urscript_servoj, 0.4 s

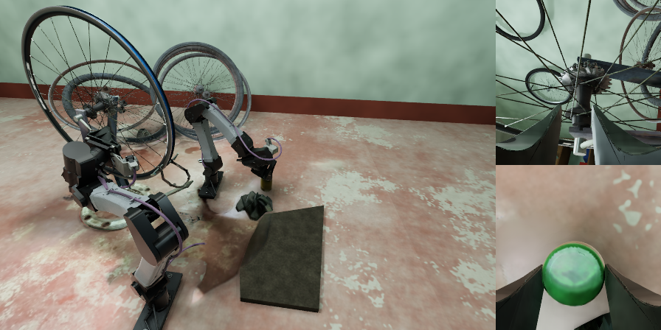R joints 161 75 37 -28 -49 -59, -270 -331 83, -49 -62 -61, -78 63 -1, 52. L joints -26 62 52 37 70 80, 202 48 453, -13 -98 16, 25 -19 -95, 26. Camera -335 727 817, 12 -83 -54, -99 -15 0
servoj([2.8137, 1.3137, 0.6468, -0.4931, -0.8484, -1.0237]) # right
rq_move(103) # right
servoj([-0.4474, 1.0821, 0.9121, 0.6503, 1.2193, 1.3938]) # left
rq_move(179) # left

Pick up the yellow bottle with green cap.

servoj([2.8136, 1.2972, 0.6761, -0.5328, -0.8486, -1.0235]) # right
rq_move(223) # right
servoj([-0.4598, 1.0536, 0.8998, 0.6200, 1.1789, 1.3894]) # left
rq_move(178) # left
